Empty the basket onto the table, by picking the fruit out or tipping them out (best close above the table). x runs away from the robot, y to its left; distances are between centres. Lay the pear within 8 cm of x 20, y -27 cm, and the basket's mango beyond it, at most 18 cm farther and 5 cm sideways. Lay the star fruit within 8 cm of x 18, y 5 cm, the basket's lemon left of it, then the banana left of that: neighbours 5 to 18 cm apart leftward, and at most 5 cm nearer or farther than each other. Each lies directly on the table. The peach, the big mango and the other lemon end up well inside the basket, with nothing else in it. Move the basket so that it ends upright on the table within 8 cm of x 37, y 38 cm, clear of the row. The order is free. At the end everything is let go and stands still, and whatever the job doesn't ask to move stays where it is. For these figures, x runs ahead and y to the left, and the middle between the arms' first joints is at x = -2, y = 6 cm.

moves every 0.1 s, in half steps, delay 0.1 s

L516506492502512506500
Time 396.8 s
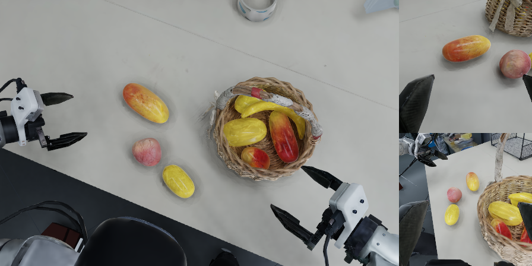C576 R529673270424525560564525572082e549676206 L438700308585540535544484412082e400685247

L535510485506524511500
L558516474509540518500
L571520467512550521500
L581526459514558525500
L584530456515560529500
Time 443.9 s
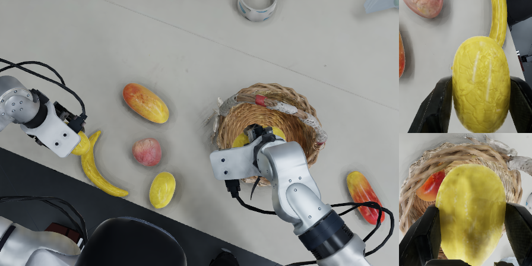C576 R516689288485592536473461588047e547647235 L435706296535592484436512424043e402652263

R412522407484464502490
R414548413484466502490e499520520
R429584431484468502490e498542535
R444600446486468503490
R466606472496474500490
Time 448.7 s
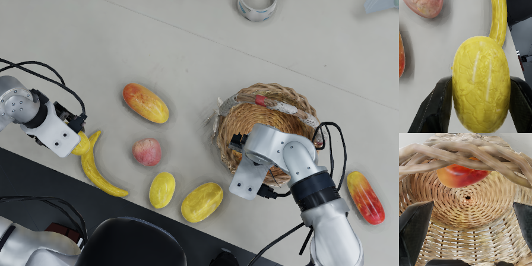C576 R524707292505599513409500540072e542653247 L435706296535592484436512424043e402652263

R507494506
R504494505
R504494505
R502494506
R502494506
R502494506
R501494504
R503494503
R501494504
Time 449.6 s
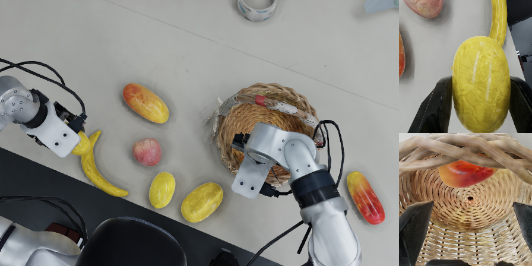C576 R525707292506599514409500540072e540655248 L435706296535592484436512424043e402652263

R501494504
R501494504
R509514501494502500500
R516536498485504499500
R510540488471502507500
R503528480463498514500
R495532476471500515500
R497542475485504510500
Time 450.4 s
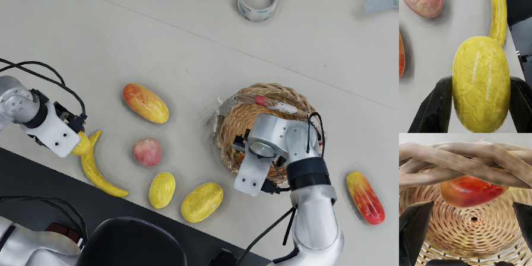C576 R525716289501600494408503538072e536659253 L435706296535592484436512424043e402652263

R499540481491506505500
R500534487493502503500
R500518494494502502460
R504506499498500501460
R504500500500502500460
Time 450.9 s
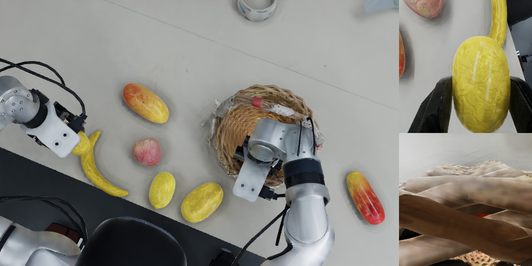C576 R524723286498599488408503540056e535663254 L435706296535592484436512424043e402652263

R503498501500502500460
R503498501500502500460
R503498501502502499460
R503498503
R503498503
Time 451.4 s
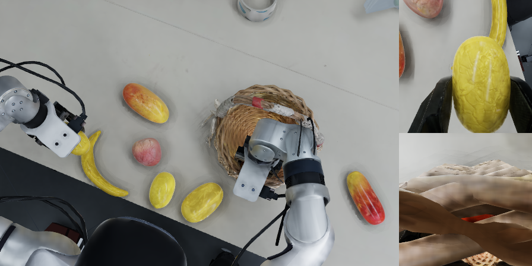C576 R524723286498599488408502540056e535664254 L435706296535592484436512424043e402652263

R505496502
R503496501
R503496501
R503496501
R505496502
R505496502
R505496502
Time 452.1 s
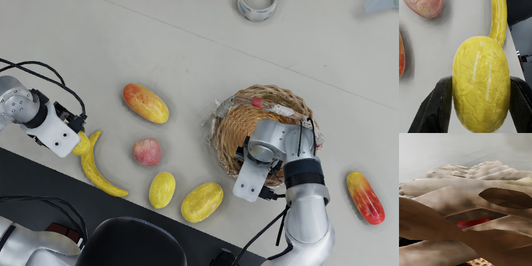C576 R524723286498599488408502539056e536663253 L435706296535592484436512424043e402652263

R505484507507502497490
R502472512515504494490
R503452520524506491490
R503440525530506489490
R507422523532510488490
R507410519531512491490
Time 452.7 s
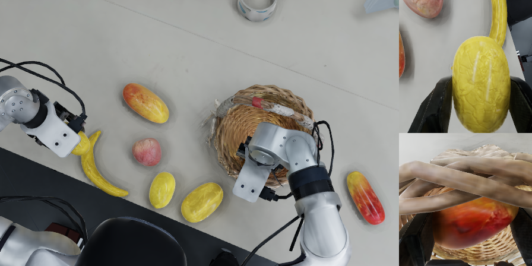C576 R526714289504600504410502544056e541657248 L435706296535592484436512424043e402652263

R517402504525516497490
R521404488519518506490
R537418467511522513490
R545430455506524517490
R564458442497526520490
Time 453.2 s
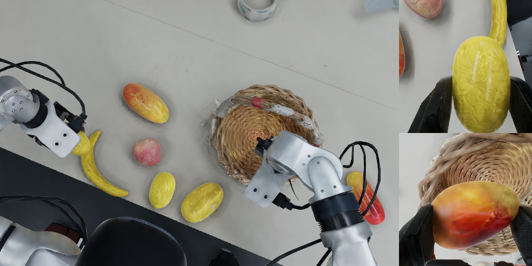C576 R535695285506598517419496558056e547649236 L435706296535592484436512424043e402652263

R573476434492528524490
R581510431486534525490
R583532430482536522490
R577556432479536519490
R576566435480540516490
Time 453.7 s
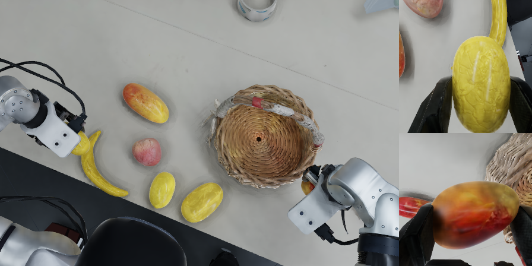C576 R553699269495600503436495577056e550650226 L435706296535592484436512424043e402652263

R568576432483542513490
R563580429486546509490
R553574431491542504490
R549566432495540498490
R535556446500534496490
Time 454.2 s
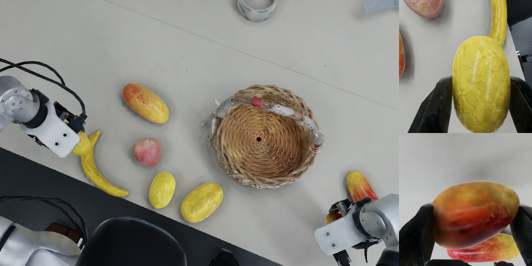C576 R565718253487599495463500593056e552656222 L435706296535592484436512424043e402652263

R528550455502532493490
R517540472502524495490
R512532481502518495490
R510518488501510497490
R507508491499506498490
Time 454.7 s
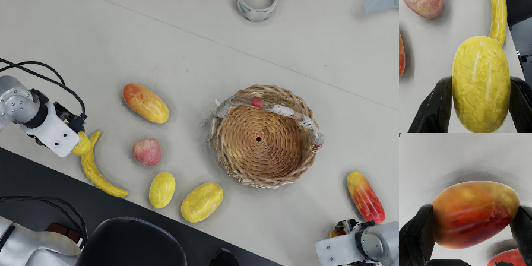C576 R567727247489599498477499597056e552658219 L435706296535592484436512424043e402652263

R510502492499504498526
R508502493499504498526
R508500493499504498521
R506500493
R506500493
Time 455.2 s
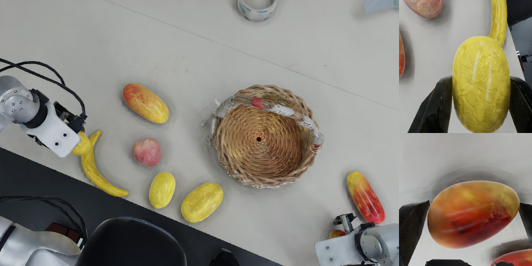C576 R568727247490599498477499597081e552658219 L435706296535592484436512424043e402652263

R506500493
R506500493
R506500493
R506498493
R506498493
R506500493
R506500493
R506500493
R505500492
R506498493
R511482494
R515466494499500498500
R514440497 L517500500500498496490
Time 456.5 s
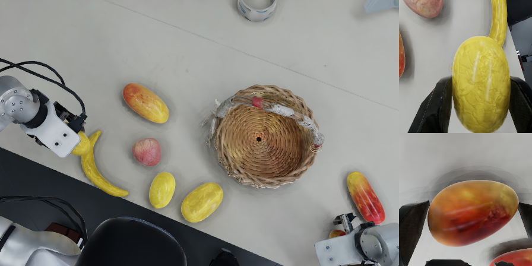C576 R568725247490600497476500597081e552656218 L435706296535592484436512424042e402652263

R509422501502506499500 L534500500501496491490
R490422512506514498500 L562500500500492483490
R474432523509520495500 L582498501502490476490
R465444515512520491500 L607496500501488468490
R463450505515518490500 L623494497503484463490
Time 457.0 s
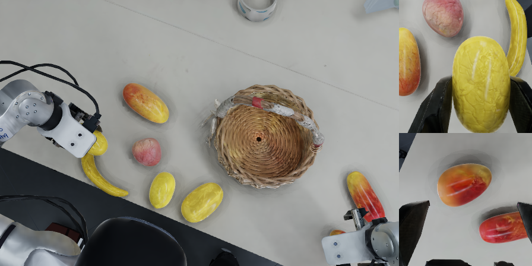C576 R567709250496600502483497599081e551650212 L449706296548587487442520421042e402656265

R474470499511512494500 L636488494503480458490
R484486502506506500500 L638482491503478458490
R495496504 L634472488504476460490
R501496502 L625470485503476467490
R501496502 L611468484502478476490
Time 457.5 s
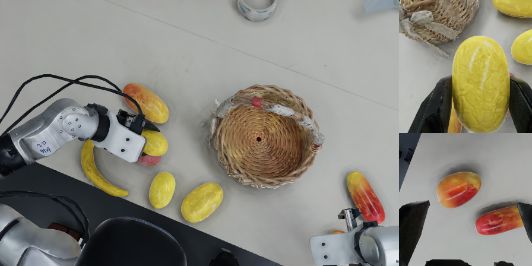C576 R563706249499600506487494599081e549647206 L479701295575567500466538414042e407667271

R501496502 L601468485502478482490
R501496502 L589472488501478491490
R500496500 L586476489500480496490e591536553
R500496500 L585482494500478500490e613530551
R500496500 L587488499501474504490
